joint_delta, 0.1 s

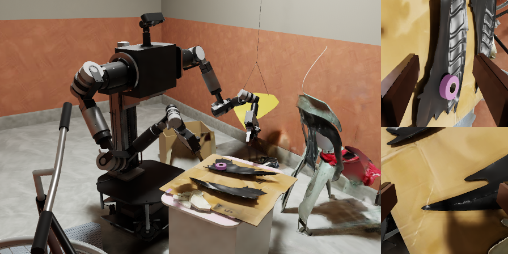R joints 136 -78 -112 -97 51 109 -20, 453 -183 163, 17 45 -88, 88 -46 -6, 74. L joints -112 -78 126 -102 -52 65 -46, 568 167 142, 25 -77 -59, -2 -62 79, 40. Camera 1332 -1541 902, -53 78 -34, 83 56 0

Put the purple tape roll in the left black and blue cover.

R471566550405537542515500 L500500500500500500500501
